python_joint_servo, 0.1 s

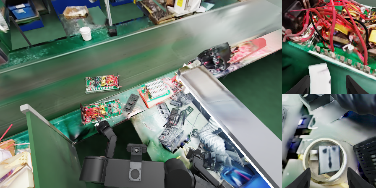R joints 51 62 -8 -143 -70 -66 25, 188 -415 90, 53 -26 -81, -45 -89 -1, 47. L joints 0 -2 -6 106 -19 48 -60, 386 323 50, 58 60 -55, 70 -71 -4, 46. Camera -86 -9 1227, 56 0 -83, 5 -100 3
right.servo_j([0.898, 1.086, -0.144, -2.491, -1.217, -1.153, 0.429])
right.gripper.move(0.047)
left.servo_j([0.000, -0.043, -0.099, 1.852, -0.340, 0.839, -1.053])
left.gripper.move(0.046)

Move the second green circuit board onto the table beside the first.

left.servo_j([0.110, -0.018, -0.145, 1.810, -0.396, 0.811, -1.062])
left.gripper.move(0.047)
